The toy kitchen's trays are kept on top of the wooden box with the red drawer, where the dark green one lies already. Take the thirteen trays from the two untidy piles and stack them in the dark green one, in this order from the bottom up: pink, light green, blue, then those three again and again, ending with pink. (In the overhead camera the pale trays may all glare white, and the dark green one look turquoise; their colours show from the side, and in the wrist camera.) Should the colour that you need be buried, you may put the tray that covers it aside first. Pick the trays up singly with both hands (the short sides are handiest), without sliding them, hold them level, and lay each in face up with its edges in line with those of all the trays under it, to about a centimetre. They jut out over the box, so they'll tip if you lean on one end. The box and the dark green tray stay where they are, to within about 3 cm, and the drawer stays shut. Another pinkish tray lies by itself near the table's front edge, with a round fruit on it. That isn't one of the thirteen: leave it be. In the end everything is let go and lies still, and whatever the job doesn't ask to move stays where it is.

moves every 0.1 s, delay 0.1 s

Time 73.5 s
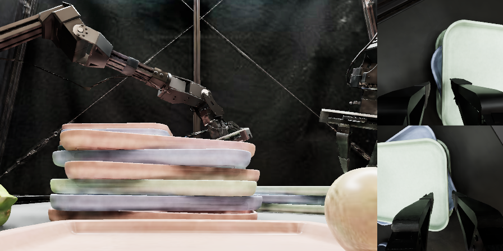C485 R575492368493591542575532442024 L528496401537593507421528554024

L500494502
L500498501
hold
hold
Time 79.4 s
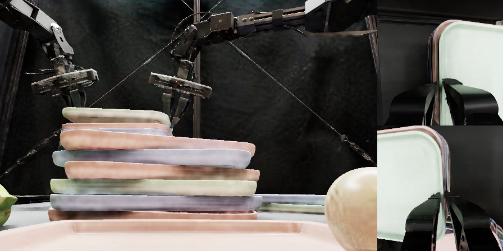C485 R485464393475592531595529491005 L431462398529592527404529504005

R501490503
R501491503 L500502500
R501491502
R501492502
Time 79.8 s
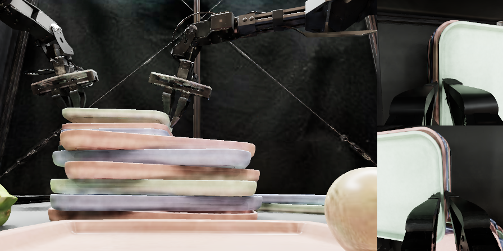C485 R485463393475592531595529492005 L431462398529592527404529504005

R501494502
R500497501
R500498501
R500498501
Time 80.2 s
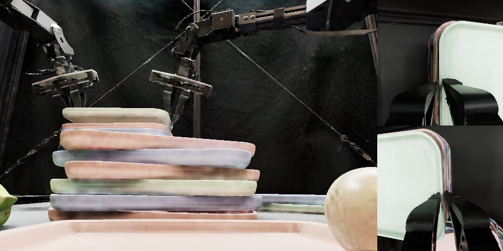C485 R485462393474591531595530491005 L431462398529592527404529504005

R500498501
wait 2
R500505500501501500497 L500505501501501500496
R501509500501502499497 L501509502501502499496
R502513500 L501513501
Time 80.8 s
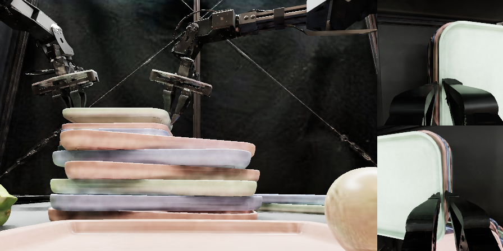C485 R485462394473591532595531491005 L431462399529592528404529505005

R502516498501502498497 L501514500500502499496
R501512498 L501511499
R502509498 L501506498
R502506498500500498514 L501504497499500500514
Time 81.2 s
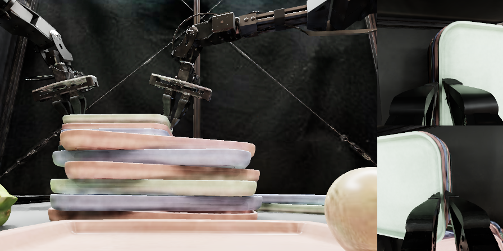C485 R485464394474590534594531489005 L431465400530591528405530507005

R502504497500500498510 L500504496499500500510
R502502496500499498514 L501502496499500500514
R500503492499497497507 L501499497499500500507
R500496489499497497508 L499491498499500500508
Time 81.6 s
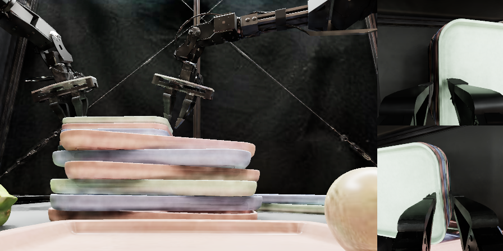C485 R486462397474590536594532486018 L431466399530591527405529507018

R501488488499496497505 L496484500500500499505
R509489488499497497500 L501475502
R514491486499497498500 L505469504501500499500
R523501484499497497500 L518469504
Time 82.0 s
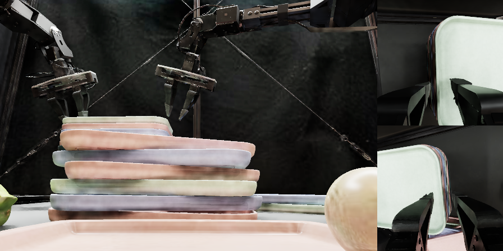C485 R489455396474590536593533486024 L431462398530592525405529508024

R529512483498498496500 L529471502500501499500
R534519483498499496500 L543476500499502500500
R538524483498499496500 L550479500499502500500
R542529481498499495500 L558483500499503500500
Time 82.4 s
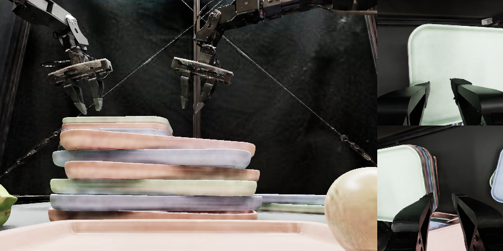C485 R499453394473589536593534485024 L442454398530593523405529509024

R545531481499499495500 L562485500499503500500
R547535480498499495500 L565490500499503500500
R549537481498499495500 L567491500499503499500
R550540481498500495500 L568495500499503499500
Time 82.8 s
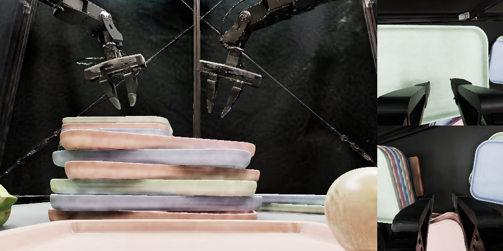C485 R515457390473589537592535482024 L463451397530594518405528512024

R551541481498500495500 L567499499499503499500
R552542480498500494500 L566504499499503499500
R553543480497499494500 L566507499499503499500
R553544480497499494500 L564513499499502499500
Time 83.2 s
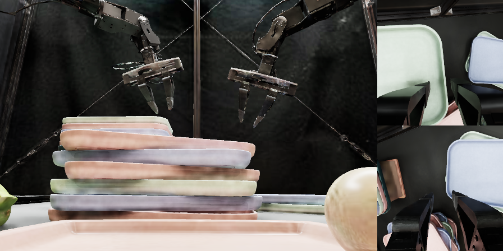C485 R533464386474589539591536479024 L487455396529595514405527516024

R553545481497500494500 L562518499499502499500
R552547481497499494500 L557523499499503498500
R551548481496499494500 L553527499499503498500
R550549481496499493500 L547531500499502498500
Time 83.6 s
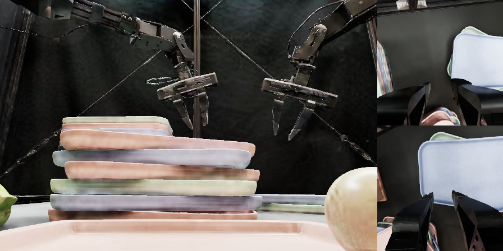C485 R550473382474588540590537476024 L508466395528595509405526519024

R548548481496500493500 L543532500499502498500
R545548481496499493500 L535533501499502497500
R543547482496499493500 L529533500499502497500
R538545483495498493500 L519531502500501497500
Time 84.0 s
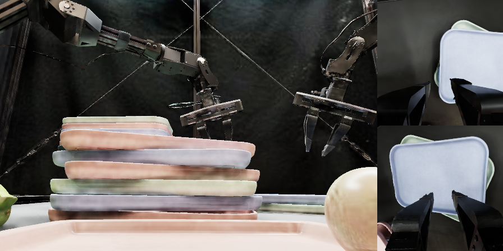C485 R565482379476588541589537473024 L521483394527596505406525522024

R535544483495498493500 L512530502500501497500
R529542483494498494500 L505523503500502497500
R524539484494498494500 L500521502500501497500
R516532485494498494500 L499508503
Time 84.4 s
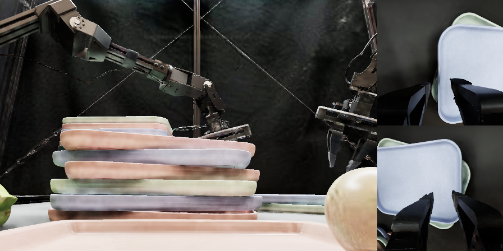C485 R575490378476588542588537472024 L524497394528596503407526524024

R510525486494497494500 L500498504
R507522486494497493500 L500491505
R506521486494497493500 L499490506
R506521486494497493500 L500490505
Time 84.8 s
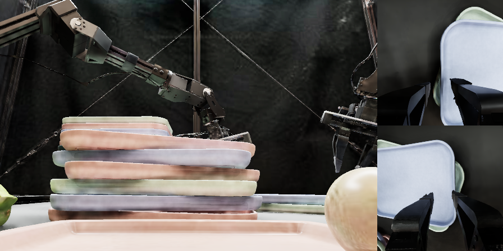C485 R577491378477587543588538471024 L524500393528596502407527525024

R506521486494496494500 L500489505
R505517488495497495500 L500489505
R502510493497498497500 L500489505
R500505496 L500490504
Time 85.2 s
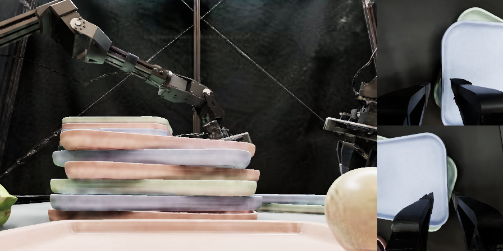C485 R578496375480590538590533471024 L524501394529596503407527524024

R500502498 L499491504
L500492503
L500496502
hold
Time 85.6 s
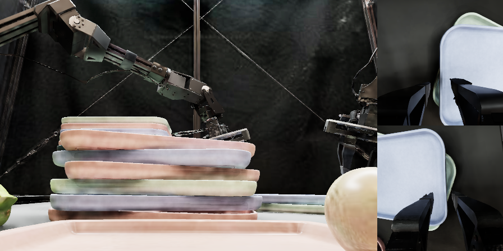C485 R578496374480591537591531471024 L524498395530595503407528524024

hold
L501500498
L501500497
L501500497
L501500498
L501500498
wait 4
R500506500 L502508498
R498512501 L503515497
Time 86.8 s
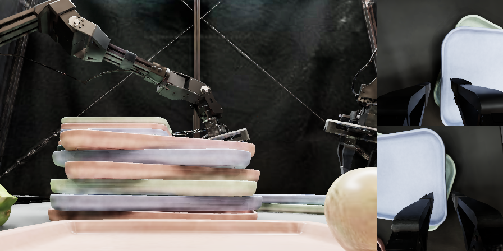C485 R578497374480591537591531472024 L524498395530595504407528523024

R498515502500499500500 L504521497
R498516501 L503528495499500501500
R498513501 L502532494
R498511502 L501530495
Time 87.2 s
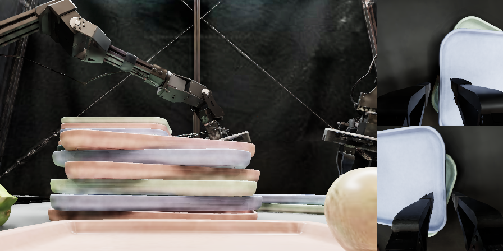C485 R577501375480591537591531473024 L525501395531595505407530523024

R499508501500500500494 L501524496499500502494
R499506500500500500494 L500521496498500502494
R500504500500500500489 L500518496499501502489
R500502500500500500492 L500514496499501501492
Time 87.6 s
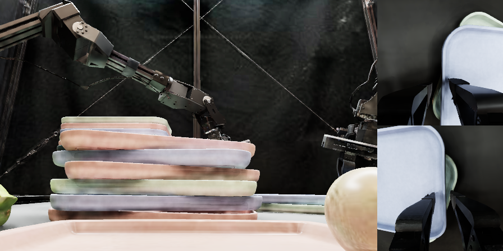C485 R577504375481591537591531473018 L526505395531595505407529522018

R500501499500500500495 L500512496499501501495
L499512497
L499512497
L499512497
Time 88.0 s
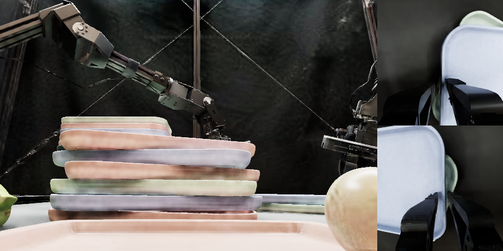C485 R577505375481591537591530473012 L526505395531595504407530522012

R501500499500500501489 L499511497499500502489
R501500499500500501489 L499511497499500502489
L497511498
L497511499
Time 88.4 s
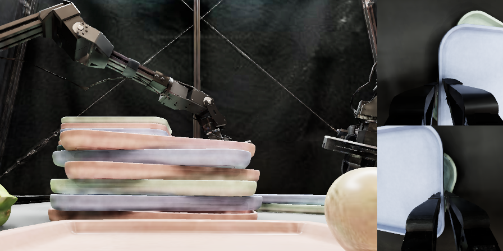C485 R577505375480591537591531473005 L527505395532595505407530522005

L497511498
R500494501 L497497498
R500487501 L498482498
R500474502 L498469499
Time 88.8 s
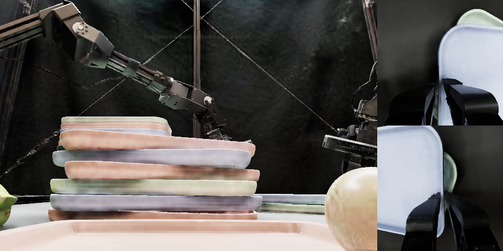C485 R577504374480591536591531473004 L526505394531595504407529523005

R499464505 L498459503
R496452507501500500497 L495447505501498499496
R493445508 L492440505
R487440509501499501497 L485436506501497499496
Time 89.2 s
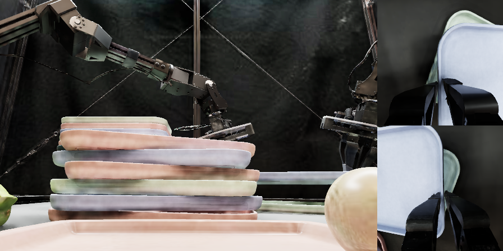C485 R577492374480591536592530475004 L526493393529596503406528522005

R482439510 L480433506501497499496
R472440511501498501497 L470434507501497499496
R466442512 L462437508501497499496
R456447513501498501497 L453444507501496499496
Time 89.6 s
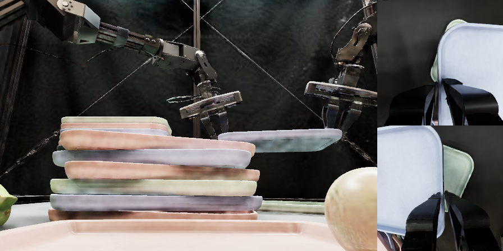C485 R570473377478591535593531477004 L518473393529596503406528519005

R450452513501498500497 L447449507501496499496
R444458513501498500497 L441456507501496499496
R441463513501498500497 L438461506501496499496
R438471513501498501497 L435469505501496499496
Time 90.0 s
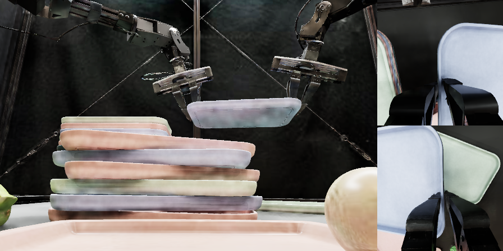C485 R552458380477591534593531481004 L500458395528596505405527515005

R436476513501498501497 L433476505501496499496
R435483513501498500497 L432484506501496499496
R435488514501498500497 L432491506501497499496
R434493514501498500497 L432497505500497498496
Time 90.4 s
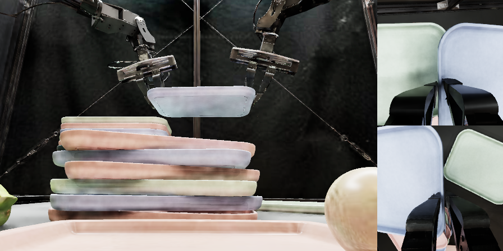C485 R529452384475591533594531485005 L477451396528596507404527511005

R434495514501498501497 L433502505500497499496
R436500513 L435507505500497499496
R439501513501499501497 L437511505500497499497
R444504512 L443514504500497499497
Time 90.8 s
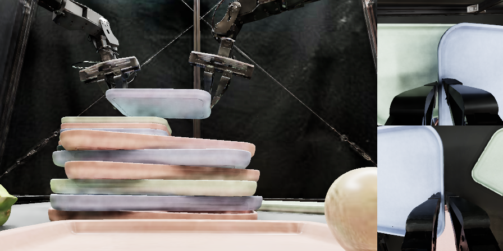C485 R506453387474591532594531488005 L453452398528596508404528508005

R449505512501499501497 L447516503
R459505511 L458517503500498499497
R467504510502500501497 L466517502
R482498508 L481512502
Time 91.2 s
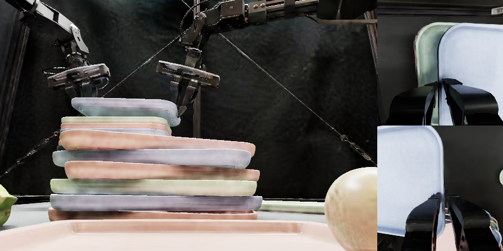C485 R488458390474591531595530491005 L435457399528595510404528506005

R493493506 L492507502
R500490506 L499503501
R502489505 L501502501
R502489506 L501502501
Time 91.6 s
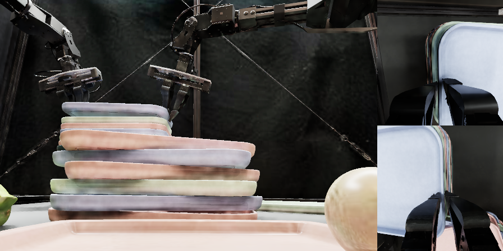C485 R484460390474592531595530491005 L431458399529595510404528506005

R502488506 L501501502
R501490505 L501502501
R501491504 L500502501
R501492504 L500503501
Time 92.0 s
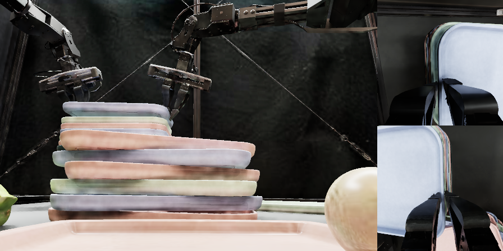C485 R485460390475591531595529491005 L431458399530595510405529506005

R500493503 L500503500
R500494503
R501495503
R500495502
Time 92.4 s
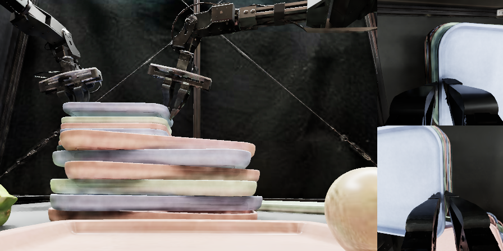C485 R485459390475591532595530491005 L431459400530595510405529505005

R501495502
R501496502
R500496502
R500497501
R501497502
R500497501
R501497501
R500498501
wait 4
R500503501 L500504501
R500507501501500499497 L500508502
R500510501 L500511502501501499496
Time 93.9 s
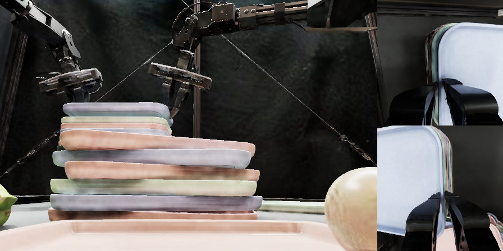C485 R485458391474591533595530491005 L431459400529595510404529505005

R499514499501501499497 L500514500
R499512497 L500511498
R500509496 L499508497
R500507495500500499514 L500505497499501500514
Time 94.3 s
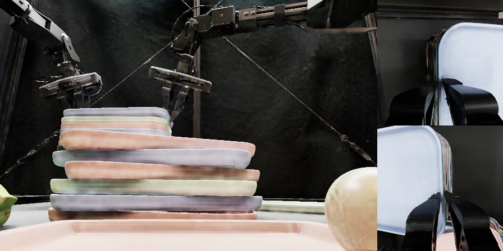C485 R485460392474590534595531491005 L431461401530595512405530506005

R500506495500500499510 L500505497499501500510
R500508495499499498506 L500503497499500500506
R499513489498498496500 L500502498
R498513487498498496500 L500502499
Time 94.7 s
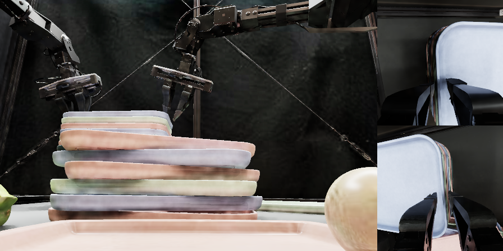C485 R486458395473589536594533489014 L431462401530595511405529507014

R497512488498498497500 L500502498
R497509490499498498508 L499501499499499500507
R499503495499499498508 L499499499499499500508
R502493498500499499508 L497492499499499500509
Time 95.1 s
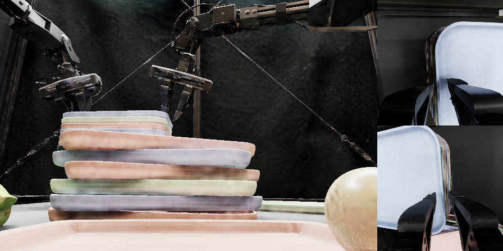C485 R485459392474590535595531490019 L431462401530595511405530507018

R503484500 L494484501500499500505
R506479496501498501500 L497475493501498500500
R510477490501497501500 L499467486502495499500
R516483483501496502500 L505467473503494499500
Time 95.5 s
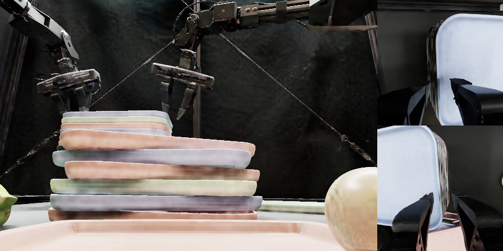C485 R487457391476591534595529491024 L431459397529595508404529505024

R519491476501494501500 L512470464503494499500
R521500471501493502500 L516481455502494500500
R522504468501492502500 L517492449501493501500
R522510465501491501500 L519504446501493501500
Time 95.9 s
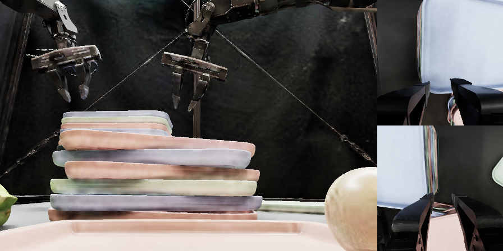C485 R494456383473590533595530497024 L435451384529595512405530497024

R522514463501491501500 L520511445501493501500
R522519462502491501500 L521520446501493501500
R522523462502491501500 L522525447501493501500
R521526462502491501500 L523531450501492501500
